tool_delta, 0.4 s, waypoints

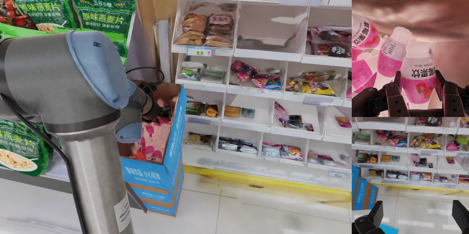R 371 324 253, 4 87 49, 99 1 -11, 88. L -103 859 532, 32 93 20, 94 -34 7, 43. Camera 900, -5 84 54, 100 6 0

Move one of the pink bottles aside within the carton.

L500501493501500501515
